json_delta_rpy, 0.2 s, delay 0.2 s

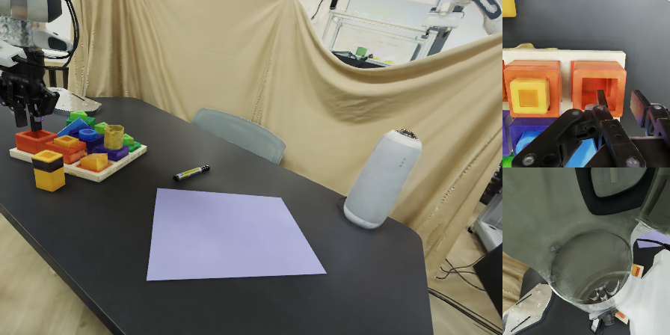R 356 361 73, 0 0 -100, -47 88 0, 31. Camera 147 -323 347, 81 42 -41, 54 -80 25

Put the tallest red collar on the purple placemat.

{"arm": {"position": {"x": -1.2, "y": -0.8, "z": -5.0}, "rotation": {"roll": 0.0, "pitch": 0.0, "yaw": 0.2}}}
